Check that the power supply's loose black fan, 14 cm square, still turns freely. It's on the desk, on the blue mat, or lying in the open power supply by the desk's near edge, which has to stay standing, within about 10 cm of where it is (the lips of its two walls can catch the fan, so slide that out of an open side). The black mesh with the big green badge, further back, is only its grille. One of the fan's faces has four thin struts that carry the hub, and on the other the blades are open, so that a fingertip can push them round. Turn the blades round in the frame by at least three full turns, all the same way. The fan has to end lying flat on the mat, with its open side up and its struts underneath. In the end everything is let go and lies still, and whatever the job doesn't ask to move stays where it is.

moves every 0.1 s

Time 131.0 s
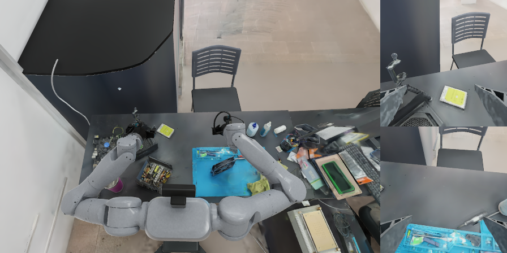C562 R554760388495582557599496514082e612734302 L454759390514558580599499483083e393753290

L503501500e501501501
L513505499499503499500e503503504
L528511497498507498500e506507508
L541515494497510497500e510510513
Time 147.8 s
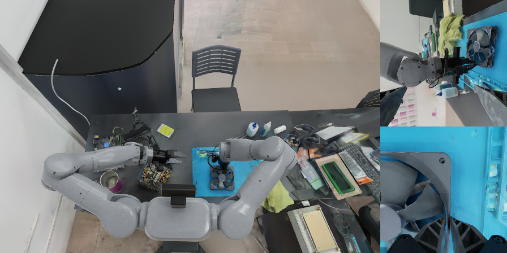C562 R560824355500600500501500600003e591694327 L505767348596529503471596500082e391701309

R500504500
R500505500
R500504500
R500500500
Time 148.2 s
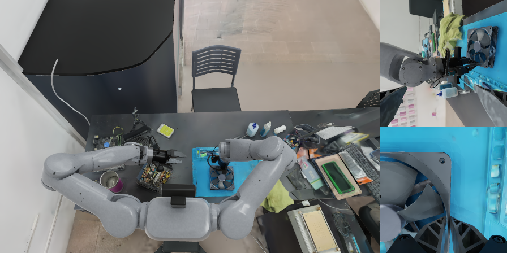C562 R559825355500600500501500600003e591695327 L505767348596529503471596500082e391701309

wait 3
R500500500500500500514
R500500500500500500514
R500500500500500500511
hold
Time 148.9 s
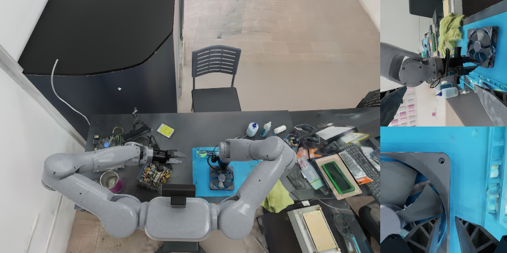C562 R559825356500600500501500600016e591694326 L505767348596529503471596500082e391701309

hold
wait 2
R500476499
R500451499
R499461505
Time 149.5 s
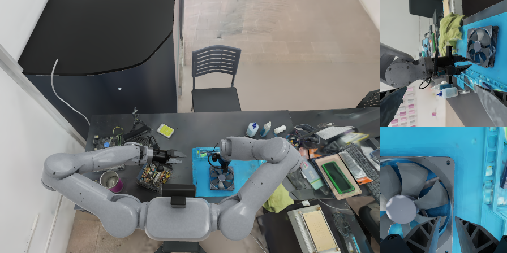C562 R559815355500600499501501600016e592689323 L505767348596529503471596500082e391701309

R500484506
hold
hold
hold
hold
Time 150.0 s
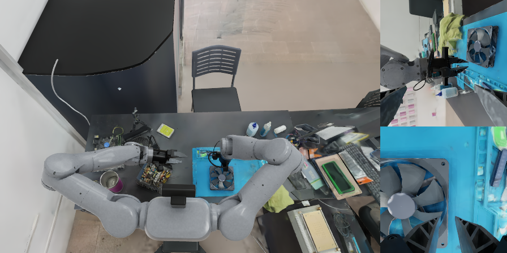C562 R559813355500600500501500600016e593687321 L505767348596529503471596500082e391701309

R500504496500500500484
R500508491500500500484
R500511488499500500495
R501511487
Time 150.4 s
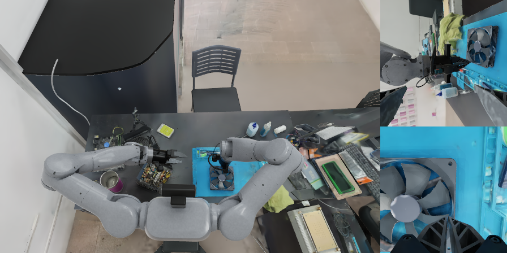C562 R559815353500600500501500600000e593688322 L505767348596529503471596500082e391701309

R501513491
R500515492
R500515496
R500515499
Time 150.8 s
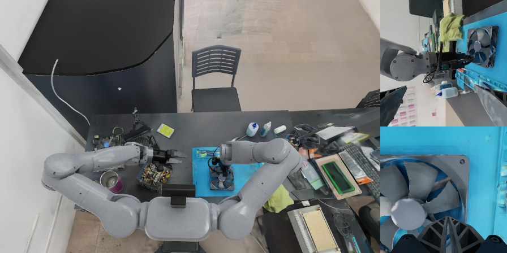C562 R560820350500600499501501600000e594691323 L505767348596529503471596500082e391701309

R488510497
R477504493
R473501486
R476501481
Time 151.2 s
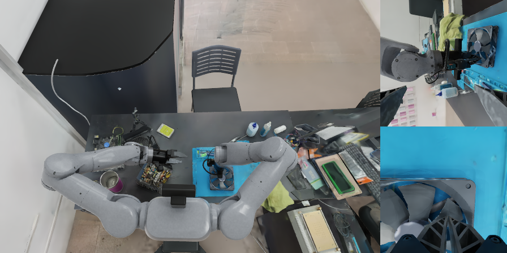C562 R552822348500600500502500600000e592694326 L505767348596529503471596500082e391701309

R482501474
R487501471
R496501469
R502501469
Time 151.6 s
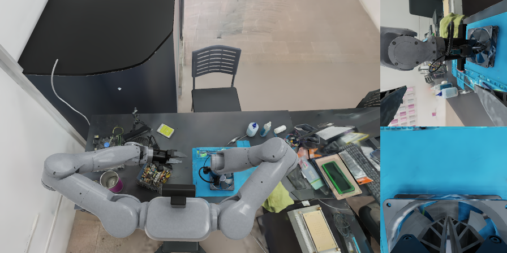C562 R548822337500600500501500600000e593695325 L505767348596529503471596500082e391701309

R512500472
R517499476
R522499483
R525500488
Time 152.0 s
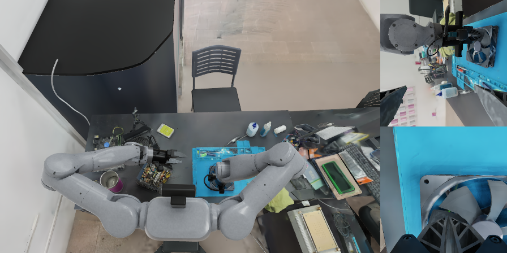C562 R555822328500600499500501600000e599693319 L505767348596529503471596500082e391701309

R527500497
R528499503
R527499513
R526499519
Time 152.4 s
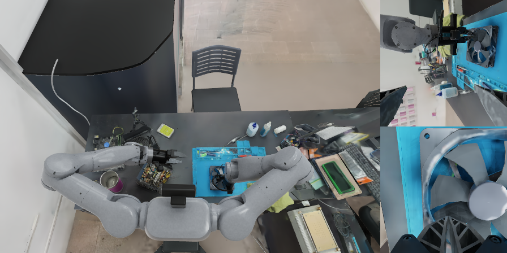C562 R566822328499600498500502600000e601690315 L505767348596529503471596500082e391701309

R520499525
R516500529
R507500532
R501500531
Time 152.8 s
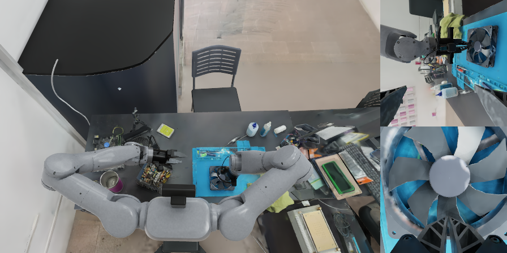C562 R571822339500600499501501600000e600689316 L505767348596529503471596500082e391701309

R491501528
R486501526
R479501520
R476501515
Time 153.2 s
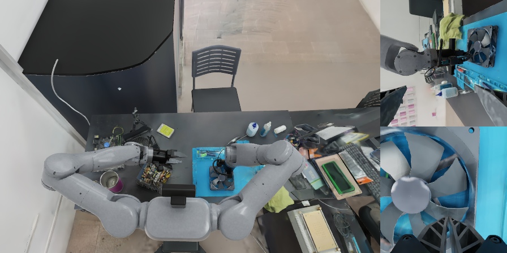C562 R565822349500600500502500600000e595691321 L505767348596529503471596500082e391701309

R472501506
R471501501
R471502492
R473502486
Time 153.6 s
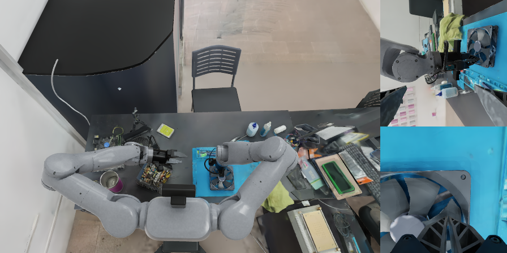C562 R554822349500600500502500600000e592693326 L505767348596529503471596500082e391701309

R478501478
R482501474
R489501471
R496501469
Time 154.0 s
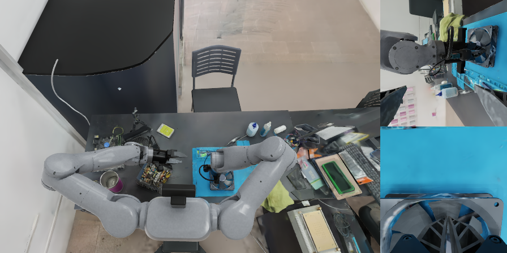C562 R548822339500600500501500600000e592694326 L505767348596529503471596500082e391701309

R505500469
R511500471
R518500479
R523500483
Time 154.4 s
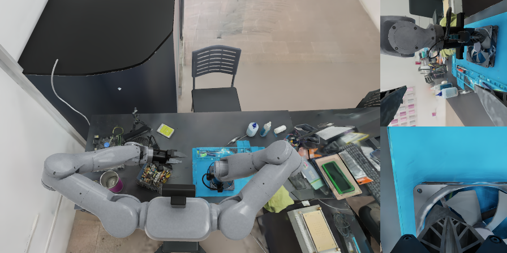C562 R553822329500600499500501600000e597694321 L505767348596529503471596500082e391701309

R524499491
R521499496
R518499501
R510499501
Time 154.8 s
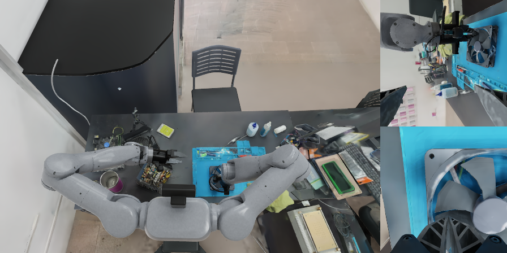C562 R561822326500600499501501600000e600691317 L505767348596529503471596500082e391701309

R508500504
R508500505
R509500506
R507500505
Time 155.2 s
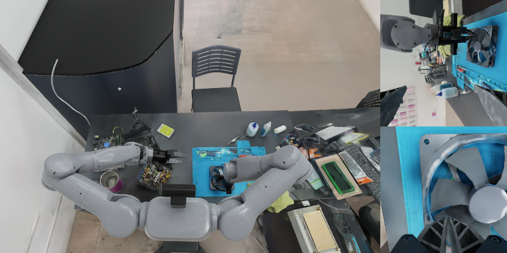C562 R564822328500600499501501600000e601690315 L505767348596529503471596500082e391701309

R506500504
R506500504
R506500505
R505500504
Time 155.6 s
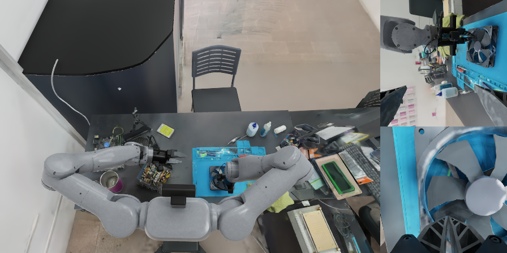C562 R566822329500600499501501600000e601689315 L505767348596529503471596500082e391701309

R504500503
R502500502
R501500502
hold
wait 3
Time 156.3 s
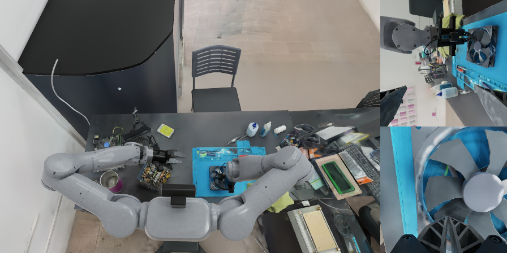C562 R567822329500600499501501600000e601689315 L505767348596529503471596500082e391701309

R507500510
R514500520
R513500529
R508500530
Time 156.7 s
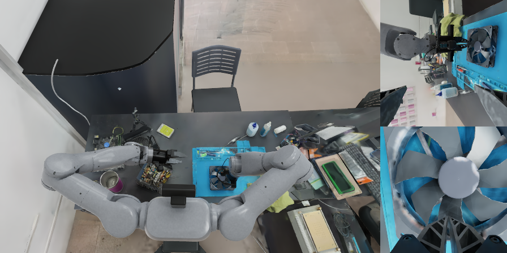C562 R571822337500600499501501600000e600689316 L505767348596529503471596500082e391701309

R498500528
R492501527
R483501523
R479501519
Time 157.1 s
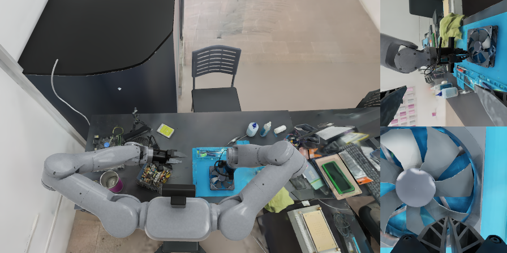C562 R567822348500600500502500600000e596690321 L505767348596529503471596500082e391701309

R474501511
R472502506
R471502497
R471502491
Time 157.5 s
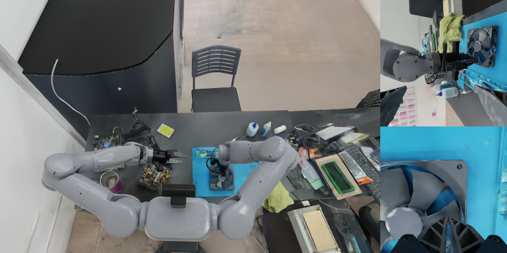C562 R556822350500600500502500600000e591692325 L505767348596529503471596500082e391701309

R474501482
R478501477
R485501471
R490501468
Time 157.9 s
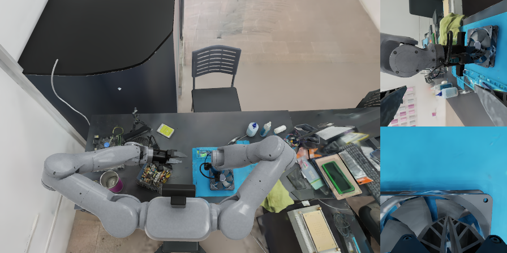C562 R549822342500600500501500600000e591693326 L505767348596529503471596500082e391701309

R498501467
R504501468
R514501472
R519500476
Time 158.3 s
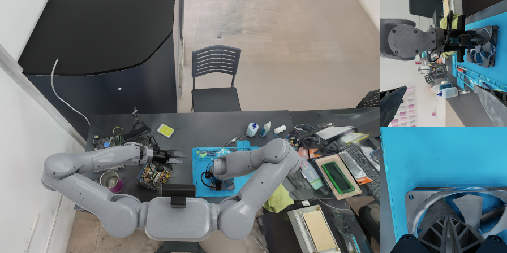C562 R551822331500600500500500600000e595693323 L505767348596529503471596500082e391701309

R524499483
R526499489
R528499498
R528499504
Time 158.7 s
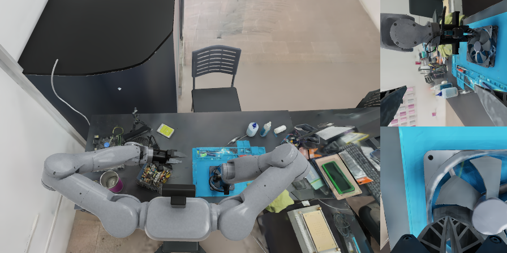C562 R561822327499600499500501600000e599690317 L505767348596529503471596500082e391701309

R527499514
R524500519
R518500525
R513500527
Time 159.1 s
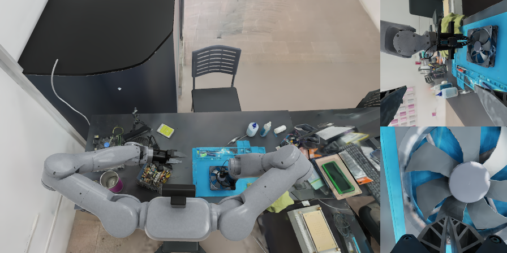C562 R570822334499600499501501600000e600688316 L505767348596529503471596500082e391701309

R505500530
R498501529
R489501526
R484501523
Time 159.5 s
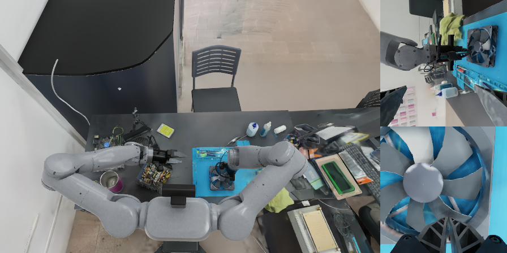C562 R568822346500600500501500600000e596689320 L505767348596529503471596500082e391701309

R478501517
R475501512
R471502503
R471502497
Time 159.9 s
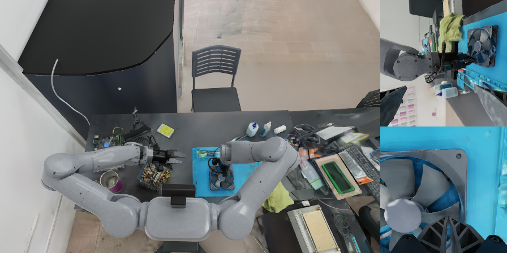C562 R558822351500600500502500600000e592691325 L505767348596529503471596500082e391701309

R472502488
R474501482
R479501475
R484501471
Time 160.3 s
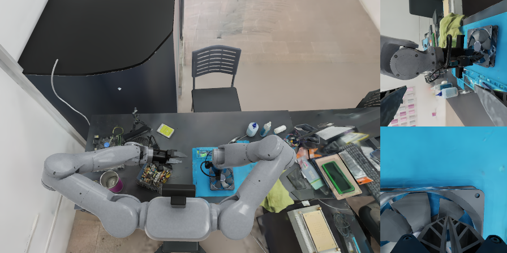C562 R549822344500600500501500600000e590693327 L505767348596529503471596500082e391701309

R492501468
R498501469
R501501479
R501500491
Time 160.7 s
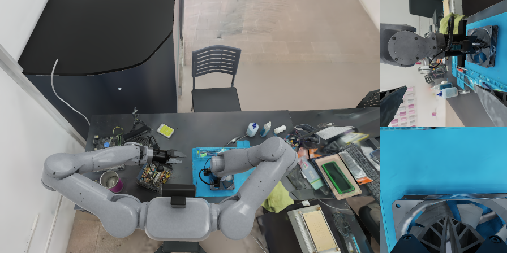C562 R548822335500600499501501600000e592693325 L505767348596529503471596500082e391701309

hold
R500480499
R500460499
R499469502
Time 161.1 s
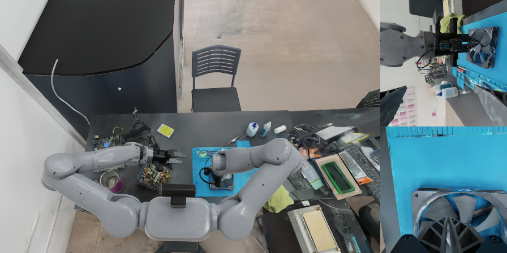C562 R548814335500600499501501600000e593688322 L505767348596529503471596499082e391701309

R500488504
hold
hold
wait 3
R506485510500500500528
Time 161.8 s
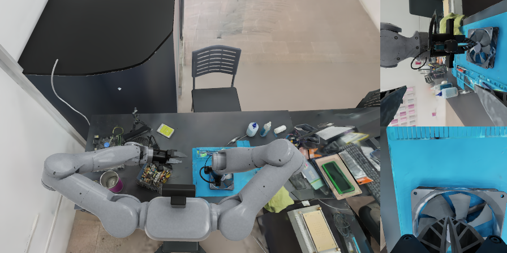C562 R548811335500600498501502600004e594685319 L505767348596529503471596499082e391701309

R512470522500500500528
R515462536503501500540
R516461537503501500531
R516461535502500500540
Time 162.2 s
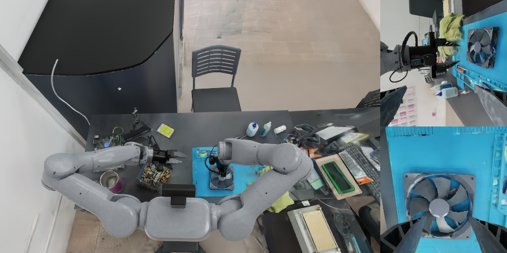C562 R554798345499600498501502600056e594676312 L505767348596529503471596499082e391701309

R516460536502500499533
R510475524502500499520
R504491511502500500506
hold
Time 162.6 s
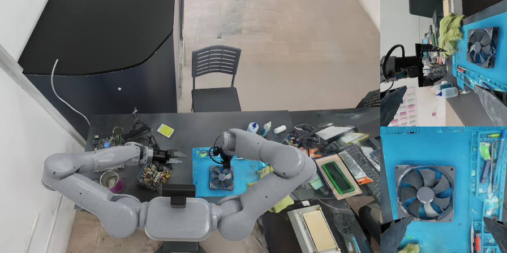C562 R558790352500600499501501600082e593672308 L505767348596529503471596499082e391701309

hold
hold
hold
hold
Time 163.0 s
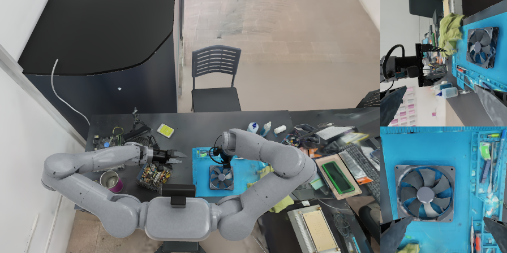C562 R558790352500600499501501600082e593672308 L505767348596529503471596499082e391701309

hold
hold
hold
hold
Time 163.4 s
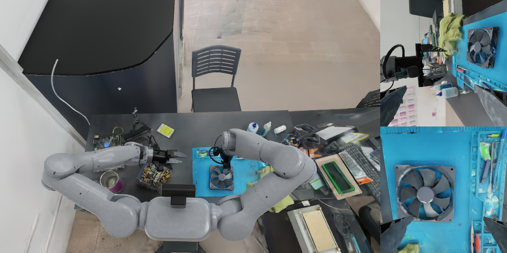C562 R558790352500600499501501600082e593672308 L505767348596529503471596499082e391701309

hold
hold
hold
hold
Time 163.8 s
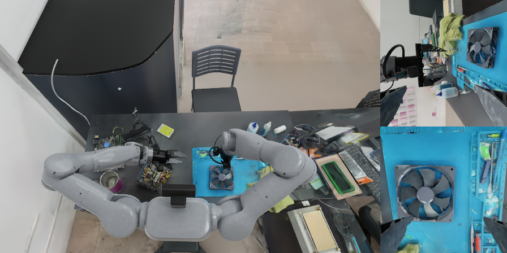C562 R558790352500600499501501600082e593672308 L505767348596529503471596499082e391701309

done
